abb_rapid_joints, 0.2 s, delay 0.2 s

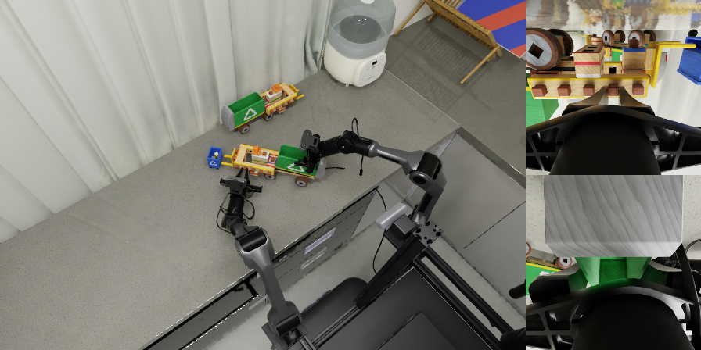R joints 22 99 -80 14 35 -24, 426 -88 150, 52 43 -74, -65 76 -1, 58. L joints -8 130 -73 46 -59 -26, 533 98 76, 66 -75 1, 75 66 0, 12. Camera -135 486 1302, 43 -30 -85, -58 -81 0
T_ROB_R: MoveAbsJ [22.4,98.5,-80.3,13.6,35.4,-24.2], vmax, fine, tool0;
T_ROB_R: g_MoveTo 58.1;
T_ROB_L: MoveAbsJ [-7.7,129.9,-72.6,46.1,-59.4,-26.3], vmax, fine, tool0;
T_ROB_L: g_MoveTo 12.1;

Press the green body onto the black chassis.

T_ROB_R: MoveAbsJ [22.5,99.1,-80.1,12.8,37.1,-23.5], vmax, fine, tool0;
T_ROB_R: g_MoveTo 17.3;
T_ROB_L: MoveAbsJ [-7.7,129.9,-72.6,46.1,-59.4,-26.4], vmax, fine, tool0;
T_ROB_L: g_MoveTo 0.0;
